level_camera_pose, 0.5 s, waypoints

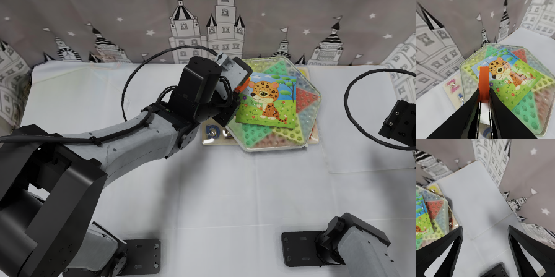R 389 514 214, 24 86 44, 88 0 -47, 75. L 64 584 334, 55 58 60, 73 0 -68, 16. Camera 684, 1 94 35, 100 -1 0
R597628303524586544588500453075 L516646334555558560573500432016

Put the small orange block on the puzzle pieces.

L533644333558552563574499432007
